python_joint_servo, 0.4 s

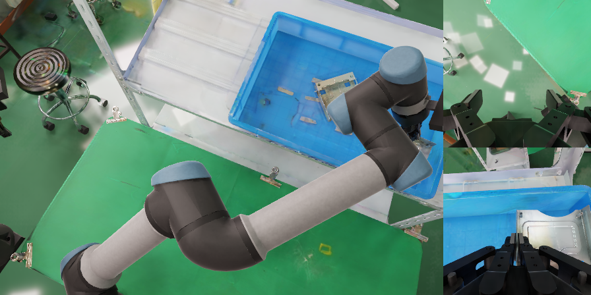R joints -217 -41 29 -104 -107 53, 751 -747 381, 16 -49 -85, -98 3 -20, 3. L joints -203 -116 115 -88 -91 18, 329 251 324, -1 -1 -100, -65 -76 1, 85. Camera 197 -480 1135, 37 18 -91, 44 -90 0
right.servo_j([-3.792, -0.717, 0.497, -1.817, -1.867, 0.926])
right.gripper.move(0.003)
left.servo_j([-3.546, -2.025, 2.006, -1.538, -1.582, 0.308])
left.gripper.move(0.085)

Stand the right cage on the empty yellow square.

right.servo_j([-3.797, -0.704, 0.407, -1.743, -1.865, 0.921])
right.gripper.move(0.000)
